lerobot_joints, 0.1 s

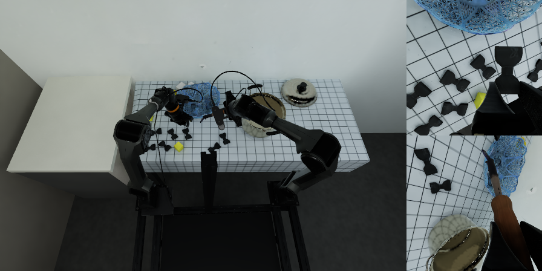R joints 47 88 -73 -22 51 -52, 305 -61 259, 52 16 -84, 78 31 54, 30. L joints -17 106 -72 -15 57 14, 330 142 116, 0 -26 -96, -40 -88 24, 33. Camera -197 43 1008, 46 1 -89, -3 -100 -2
{"right_j1.pos": 46.8, "right_j2.pos": 88.5, "right_j3.pos": -72.6, "right_j4.pos": -22.3, "right_j5.pos": 50.8, "right_j6.pos": -52.3, "right_grip.pos": 30, "left_j1.pos": -17.5, "left_j2.pos": 105.6, "left_j3.pos": -72.2, "left_j4.pos": -15.3, "left_j5.pos": 57.3, "left_j6.pos": 14.0, "left_grip.pos": 33}

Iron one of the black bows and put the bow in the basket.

{"right_j1.pos": 44.7, "right_j2.pos": 82.5, "right_j3.pos": -71.8, "right_j4.pos": -21.3, "right_j5.pos": 52.0, "right_j6.pos": -51.4, "right_grip.pos": 0, "left_j1.pos": -17.6, "left_j2.pos": 105.4, "left_j3.pos": -71.4, "left_j4.pos": -15.1, "left_j5.pos": 56.5, "left_j6.pos": 14.1, "left_grip.pos": 0}
